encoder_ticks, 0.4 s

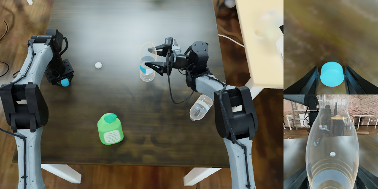R joints 13 147 102 46 -68 -1, 542 -20 139, 15 99 0, 99 -15 3, 61. L joints 2 149 134 -75 -1 -28, 498 335 14, 0 2 -100, 51 -86 -2, 42. Camera 2 1 883, 45 1 -89, 3 -100 1
2199,3721,3207,2566,1278,2035,61,2075,3744,3575,1194,2034,1728,42

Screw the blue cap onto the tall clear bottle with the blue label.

2199,3721,3207,2566,1278,2035,56,2069,3754,3582,1186,2048,1729,35
